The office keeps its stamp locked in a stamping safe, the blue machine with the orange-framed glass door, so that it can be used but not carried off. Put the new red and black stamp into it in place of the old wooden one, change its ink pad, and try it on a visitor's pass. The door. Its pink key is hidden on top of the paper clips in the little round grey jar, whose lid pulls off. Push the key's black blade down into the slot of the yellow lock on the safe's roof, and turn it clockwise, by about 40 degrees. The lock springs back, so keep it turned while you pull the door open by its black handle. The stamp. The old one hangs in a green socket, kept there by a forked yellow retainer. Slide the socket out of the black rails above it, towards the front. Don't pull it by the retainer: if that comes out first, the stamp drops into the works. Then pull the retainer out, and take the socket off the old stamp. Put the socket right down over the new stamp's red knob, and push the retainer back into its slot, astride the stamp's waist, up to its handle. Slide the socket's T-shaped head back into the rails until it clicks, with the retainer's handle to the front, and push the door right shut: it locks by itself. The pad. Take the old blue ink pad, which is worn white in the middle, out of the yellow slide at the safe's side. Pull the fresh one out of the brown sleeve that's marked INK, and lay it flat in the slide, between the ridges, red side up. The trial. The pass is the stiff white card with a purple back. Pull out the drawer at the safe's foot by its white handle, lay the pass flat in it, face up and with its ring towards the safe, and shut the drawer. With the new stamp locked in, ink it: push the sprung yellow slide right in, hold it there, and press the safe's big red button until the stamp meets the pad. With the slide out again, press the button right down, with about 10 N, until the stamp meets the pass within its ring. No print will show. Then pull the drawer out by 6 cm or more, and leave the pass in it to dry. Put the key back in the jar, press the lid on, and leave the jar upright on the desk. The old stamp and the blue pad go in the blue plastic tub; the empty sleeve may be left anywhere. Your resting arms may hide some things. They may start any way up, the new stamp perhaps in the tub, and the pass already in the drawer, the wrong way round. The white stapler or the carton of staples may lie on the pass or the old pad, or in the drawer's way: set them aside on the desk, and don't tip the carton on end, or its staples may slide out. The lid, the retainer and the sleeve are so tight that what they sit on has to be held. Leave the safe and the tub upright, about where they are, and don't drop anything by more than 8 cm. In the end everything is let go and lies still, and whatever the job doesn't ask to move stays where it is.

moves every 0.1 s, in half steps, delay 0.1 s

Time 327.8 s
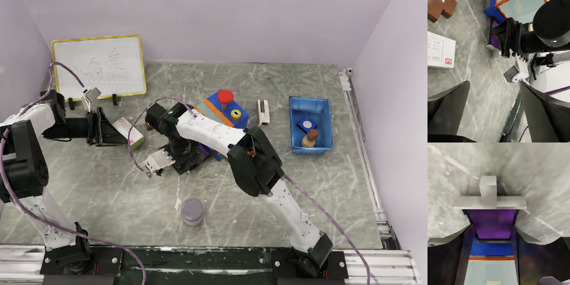C559 R492731376503600502434500575055 L443705375590534527542418461080

R493454495
R490448492
R485442484
R483438478
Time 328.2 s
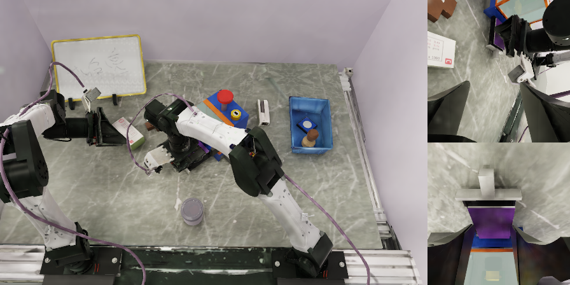C559 R491726376502600503434499575055 L443705375590534527542418461080

R481440474
R480448469
R491466470
R500480476
